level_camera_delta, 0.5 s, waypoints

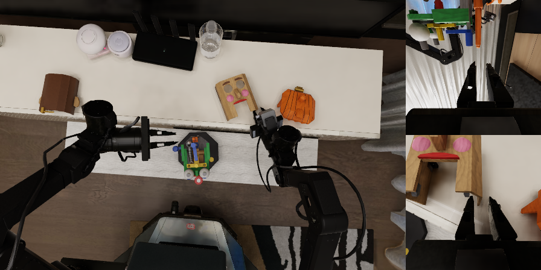R 181 834 117, -29 49 82, 94 -1 34, 20. L -74 628 23, 97 25 3, -3 -2 100, 17. Camera 870, -1 100 5, 100 1 0

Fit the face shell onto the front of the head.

R496505506500499500480 L501499501499501500499
